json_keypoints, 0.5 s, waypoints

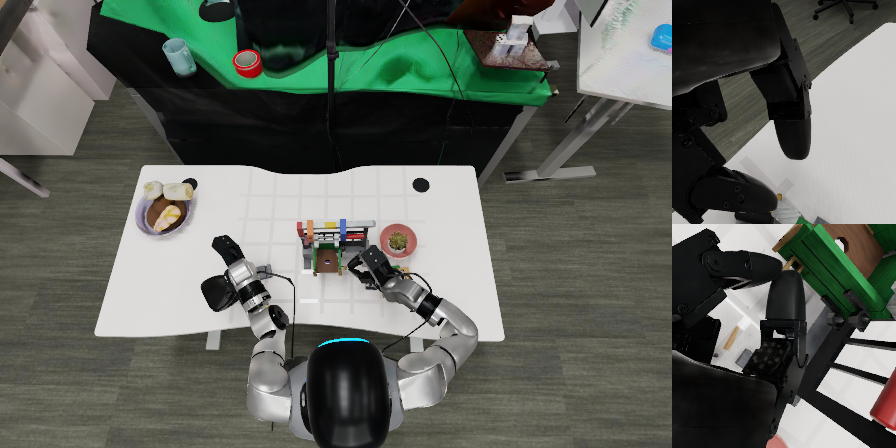R 301 -46 124, 4 91 -42, 93 -18 -31, 0, tips -7 85 123, 3 94 122, -44 50 62. L 297 311 91, 30 3 -95, 15 -99 2, 26, tips -15 -70 126, -14 -105 125, -52 -47 58. Camera 1 3 1077, 42 -2 -91, -8 -100 -2
{"right": {"points": [295.9, -155.0, 174.0, 291.4, -44.1, 127.2, 310.1, -47.8, 121.0], "thumb": [-7.3, 85.0, 122.8], "index": [3.2, 94.1, 121.6], "middle": [-43.8, 50.5, 62.1]}, "left": {"points": [260.4, 307.2, 204.9, 300.1, 288.4, 90.9, 293.2, 333.6, 90.2], "thumb": [-14.7, -70.2, 125.7], "index": [-13.7, -105.4, 124.7], "middle": [-51.6, -47.5, 58.4]}}

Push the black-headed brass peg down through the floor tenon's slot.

{"right": {"points": [295.8, -154.8, 173.9, 291.4, -44.0, 127.1, 310.0, -47.6, 120.9], "thumb": [-7.3, 85.2, 122.7], "index": [3.2, 94.2, 121.7]}, "left": {"points": [241.4, 290.0, 161.8, 260.1, 257.6, 44.9, 253.3, 308.0, 41.0], "thumb": [-14.6, -71.0, 125.5], "index": [-13.6, -104.9, 124.6]}}
